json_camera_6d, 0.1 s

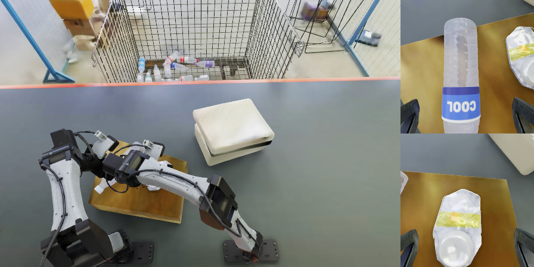R -159 128 822, 16 1 99, 97 19 -16, 98. L -322 102 814, 33 9 94, 83 45 -33, 93. Camera 930, 0 -57 -82
{"right": {"position": [-0.159, 0.128, 0.822], "rotation": [0.186, -0.982, -0.019, 0.970, 0.187, -0.157], "gripper": 0.098}, "left": {"position": [-0.322, 0.102, 0.814], "rotation": [0.453, -0.888, -0.077, 0.829, 0.451, -0.330], "gripper": 0.093}}

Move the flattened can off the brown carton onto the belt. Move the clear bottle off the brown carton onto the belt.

{"right": {"position": [-0.162, 0.133, 0.830], "rotation": [0.182, -0.983, -0.015, 0.970, 0.182, -0.159], "gripper": 0.098}, "left": {"position": [-0.322, 0.104, 0.823], "rotation": [0.453, -0.888, -0.076, 0.831, 0.451, -0.326], "gripper": 0.092}}
